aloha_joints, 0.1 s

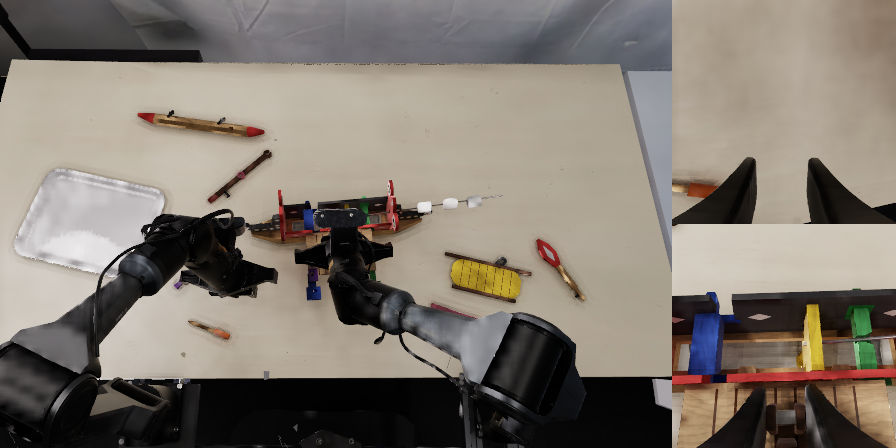R joints 59 103 -55 -57 36 101, 290 -22 92, 64 5 -76, 8 -100 0, 20. L joints -24 88 -46 -18 55 -11, 195 147 84, -11 -23 -97, -4 -97 24, 24. Camera 7 2 933, 34 -2 -94, 0 -100 2
[-0.425, 1.534, -0.804, -0.312, 0.968, -0.185, 0.25, 1.038, 1.801, -0.966, -0.993, 0.627, 1.757, 0.20]

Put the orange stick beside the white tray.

[-0.463, 1.492, -0.752, -0.258, 0.929, -0.464, 0.26, 1.038, 1.801, -0.966, -0.993, 0.627, 1.757, 0.00]
